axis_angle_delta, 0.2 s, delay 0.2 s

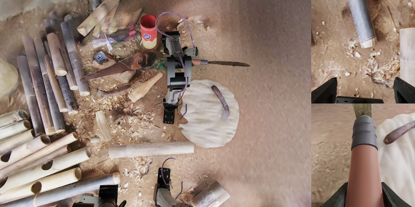R -97 -487 182, -82 1 -57, 3 100 -3, 32. L 239 227 264, 26 2 -97, 8 -100 0, 61. Camera 68 -5 940, 3 -26 -96, -99 -11 0

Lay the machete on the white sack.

right position: -10.9 9.6 -3.3; rotation: 0.08 -0.03 -1.00 31.2; gripper: 1.5
left position: 0.2 0.0 -0.3; rotation: 0.08 0.99 0.08 0.5; gripper: 6.2
